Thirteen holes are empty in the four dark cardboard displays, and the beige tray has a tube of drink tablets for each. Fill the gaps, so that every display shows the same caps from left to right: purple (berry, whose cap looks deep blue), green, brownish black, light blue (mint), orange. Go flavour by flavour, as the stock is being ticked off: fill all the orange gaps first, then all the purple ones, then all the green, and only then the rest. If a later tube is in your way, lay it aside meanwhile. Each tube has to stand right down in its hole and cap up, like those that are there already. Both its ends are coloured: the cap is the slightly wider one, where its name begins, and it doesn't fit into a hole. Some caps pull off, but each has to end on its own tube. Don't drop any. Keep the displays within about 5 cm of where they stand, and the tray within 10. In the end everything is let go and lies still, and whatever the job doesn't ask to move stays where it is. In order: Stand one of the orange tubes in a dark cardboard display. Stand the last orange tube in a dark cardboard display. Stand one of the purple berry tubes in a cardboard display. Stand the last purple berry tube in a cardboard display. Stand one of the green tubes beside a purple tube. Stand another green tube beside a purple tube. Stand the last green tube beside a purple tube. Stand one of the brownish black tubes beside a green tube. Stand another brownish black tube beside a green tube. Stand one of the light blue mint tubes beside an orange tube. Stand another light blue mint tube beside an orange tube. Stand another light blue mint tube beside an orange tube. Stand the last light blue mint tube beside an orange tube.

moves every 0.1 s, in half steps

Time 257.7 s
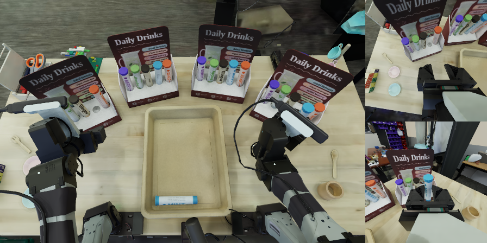C565 R598666329574515565566498425025 L423666319489569571599500515049

R504476500512504500490
R502488501507502500490
hold
hold
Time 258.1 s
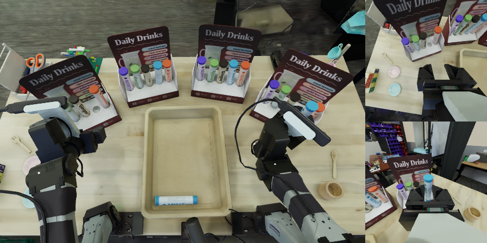C565 R598663329575512565565502424025 L423666319489569571599500515049

R497508501
R497508501
R497508501
R497508501
R498508499
R498508499
R498508499
R498508499
R498508499
R498508499
R498508499
R500508500
R502510504498498499490
R505512507500496500490
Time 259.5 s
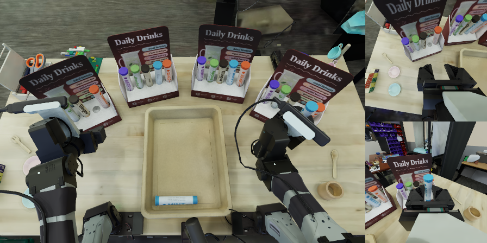C565 R598664329575512565565501424025 L423666319489569571599500515049

R510514519504492498490
R516508528512488495490
R519506539517484494490
R518500545524480495490
